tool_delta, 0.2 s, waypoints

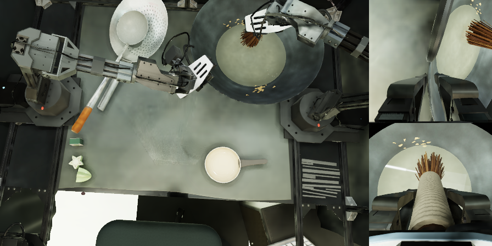R 251 798 486, 1 93 37, 99 -6 14, 34. L 87 867 348, 51 77 38, 61 -64 47, 10. Camera 1012, 1 98 22, 100 -1 0

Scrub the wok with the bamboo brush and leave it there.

R474504494499516504466 L498499500500500501490
